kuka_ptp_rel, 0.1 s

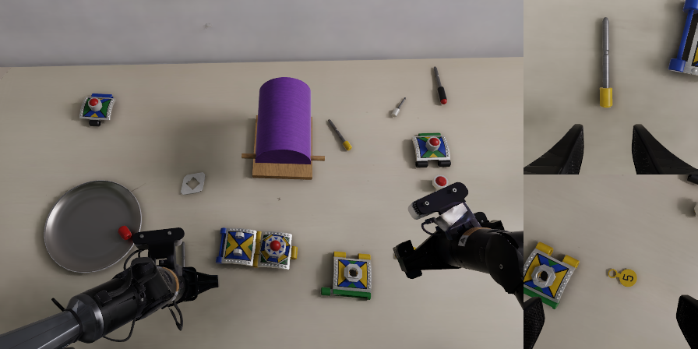R joints 1 61 -39 5 52 -16, 218 -253 173, 35 14 -93, 37 -93 0, 99. L joints -48 78 -30 13 39 -62, 166 174 76, 21 1 -98, 9 -100 1, 35. Camera 10 -1 872, 43 3 -90, 1 -100 -3

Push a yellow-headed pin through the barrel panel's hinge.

R: GRIP(99.4)
L: PTP_REL {A1 0.39, A2 3.45, A3 1.26, A4 1.83, A5 -4.63, A6 -2.04}
L: GRIP(34.9)
